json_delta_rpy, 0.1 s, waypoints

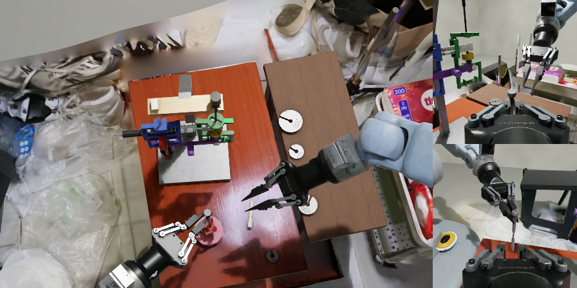R 327 -86 214, -18 84 -50, 97 23 3, 20. L 319 -4 210, 58 -78 -24, -81 -59 0, 8. Camera 108 6 1352, 30 -4 -95, -13 -99 0

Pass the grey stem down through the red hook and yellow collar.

{"right": {"position": {"x": -0.9, "y": 0.0, "z": -0.9}, "grip": 0.20}, "left": {"position": {"x": -1.6, "y": 0.2, "z": -5.5}, "rotation": {"roll": 0.3, "pitch": 0.4, "yaw": -0.1}, "grip": 0.00}}
